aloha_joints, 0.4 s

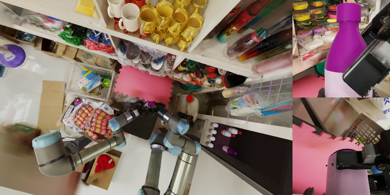R joints 64 -133 139 -113 -45 -33, 368 -294 688, 49 56 -67, -37 83 42, 74. L joints 13 -57 95 -194 -80 -183, 365 -281 655, 38 -83 -42, -91 -41 -1, 46. Camera 372 -226 1601, 6 -5 -100, -8 -100 4
[0.233, -0.987, 1.660, -3.379, -1.393, -3.200, 0.53, 1.119, -2.315, 2.424, -1.972, -0.780, -0.568, 0.84]

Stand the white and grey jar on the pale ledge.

[0.231, -0.990, 1.661, -3.380, -1.391, -3.201, 0.07, 1.119, -2.315, 2.424, -1.972, -0.780, -0.568, 0.80]
